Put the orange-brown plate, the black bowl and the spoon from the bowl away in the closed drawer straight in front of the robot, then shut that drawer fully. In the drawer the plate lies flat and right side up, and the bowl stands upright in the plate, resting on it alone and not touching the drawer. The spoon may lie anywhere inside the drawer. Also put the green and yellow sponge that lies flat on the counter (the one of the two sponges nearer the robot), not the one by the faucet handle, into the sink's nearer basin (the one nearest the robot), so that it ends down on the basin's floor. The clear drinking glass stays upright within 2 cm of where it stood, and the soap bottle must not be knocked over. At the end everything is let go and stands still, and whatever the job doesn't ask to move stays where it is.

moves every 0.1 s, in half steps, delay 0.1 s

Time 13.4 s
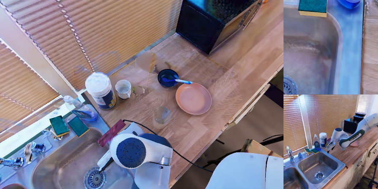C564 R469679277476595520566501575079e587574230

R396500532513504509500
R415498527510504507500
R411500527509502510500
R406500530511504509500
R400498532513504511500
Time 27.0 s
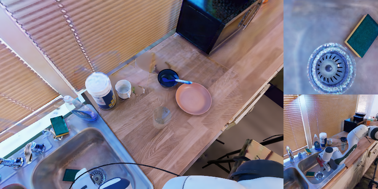C564 R445705237475593526444465575068e565592229

R649432513533476474500
R647440513529478476500
R621458515521486481500
R619462513515488481500
R623464511513488481500
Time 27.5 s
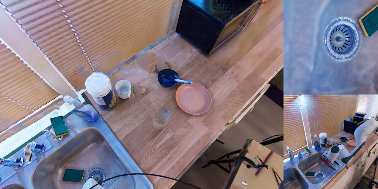C564 R462694236481591537428461558068e576579223

R633460510513486479500
R623464511511490483500
R629464509507490482500
R637468508505490480500
R647468505505488478500
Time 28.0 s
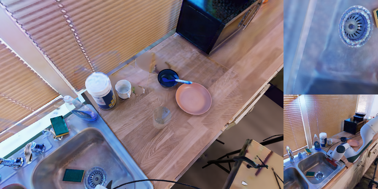C564 R474689236484589542419464546068e586572218

R631474506503494480500
R636478504503490478500
R640482504503486476500
R640486504502484474500
R646490501504480470500
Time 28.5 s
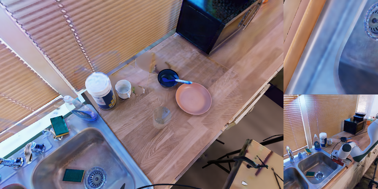C564 R490685234489590542410473534068e597566213

R650494499504478468500
R630496500502484474500
R630502498502480472500
R632506496504476468500
R640512492504472464500
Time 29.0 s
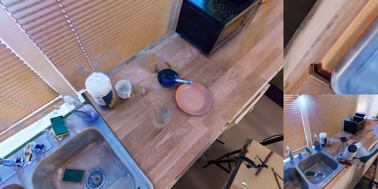C564 R506686232496590544402488515068e607563207

R644512488504470462500
R646512488504470462500
R646512490504470462500
R642514494504470462500
R640518498502470462500
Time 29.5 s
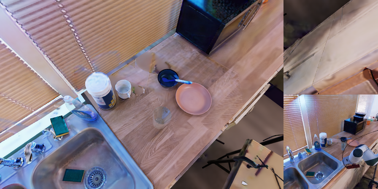C564 R523689229506588548401512490068e614562203

R632524504504472460500
R627530511504472460500
R619538519506474458500
R610544528508474457500
R599554540509474455500
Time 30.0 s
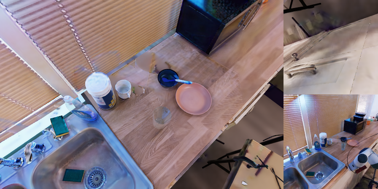C564 R539695228516584552412536468068e616562202

R589566547511474453500
R579576549511478453500
R569576550509484455500
R559570547508490461500
R544546535506496472500
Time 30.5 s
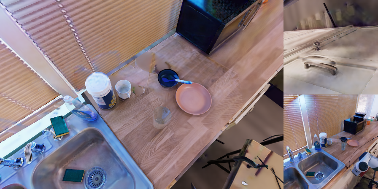C564 R550706234524574562432559456068e606564205

R536534532507498478500
R534526532507500482500
R536522534507500484500
R538520534507500484500
R538518532507502486500
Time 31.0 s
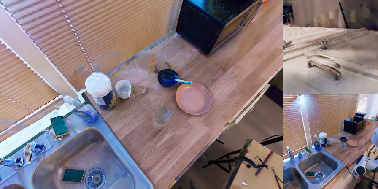C564 R552713237529570566443567454068e595567211

R538516532507502486500
R538516532507502488500
R538516532507502488500
R536512528505504490500
R535506524506506492500
